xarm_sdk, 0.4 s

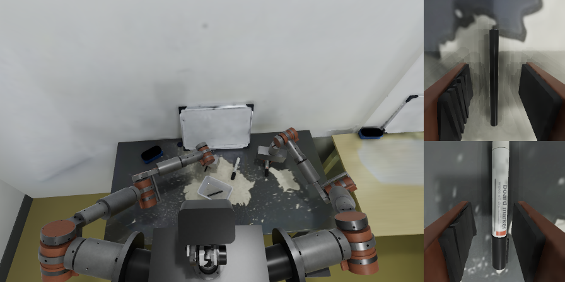R 538 -338 60, 20 -4 -98, -21 -98 -1, 28. L 542 -1 19, 18 -9 -98, -40 -92 1, 36. Camera -132 -4 1270, 56 -2 -83, -3 -100 0
right.set_servo_cartesian([538.4, -337.9, 60.5, -179.7, -12.0, -12.2])
right.set_gripper_position(331)
left.set_servo_cartesian([542.5, -1.1, 19.0, 179.5, -11.8, -23.2])
left.set_gripper_position(419)

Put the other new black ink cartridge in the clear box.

left.set_servo_cartesian([541.3, -0.3, 15.4, 179.6, -11.8, -23.3])
left.set_gripper_position(335)
